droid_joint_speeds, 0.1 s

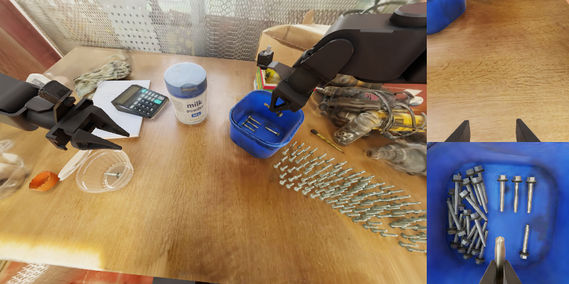R joints -99 44 105 -121 -92 -21 65, 496 -126 150, 19 18 -97, 82 -56 5, 5. L joints 83 -82 -98 109 57 -64 -2, 369 247 149, -9 -84 -53, -100 9 1, 33. Torso joints 124. Base. Camera 218 26 410, 52 2 -85, 6 -100 1

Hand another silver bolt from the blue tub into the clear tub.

[0.13, -0.12, -0.09, -0.13, 0.00, 0.07, -0.14, 1.00, 0.02, 0.28, 0.00, 0.00, 0.14, 0.10, -0.07, 0.66, 0.000, 0.000, 0.000, 0.00]
